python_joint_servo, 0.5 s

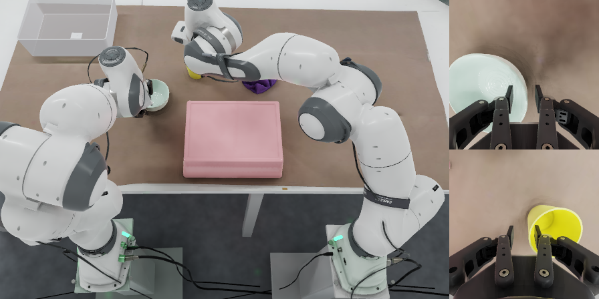R joints 37 40 7 -75 -9 122 -68, 565 110 63, 11 4 -99, 89 44 12, 36. L joints 19 -19 -41 -156 -27 151 112, 421 293 39, 18 -6 -98, -93 32 -19, 34. Camera -276 30 1121, 45 0 -89, 1 -100 1
right.servo_j([0.643, 0.702, 0.129, -1.304, -0.160, 2.121, -1.192])
right.gripper.move(0.036)
left.servo_j([0.334, -0.330, -0.722, -2.724, -0.470, 2.627, 1.959])
left.gripper.move(0.034)

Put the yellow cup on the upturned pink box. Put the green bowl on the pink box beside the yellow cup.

right.servo_j([0.639, 0.721, 0.132, -1.289, -0.158, 2.146, -1.202])
right.gripper.move(0.000)
left.servo_j([0.338, -0.326, -0.726, -2.724, -0.463, 2.632, 1.949])
left.gripper.move(0.000)
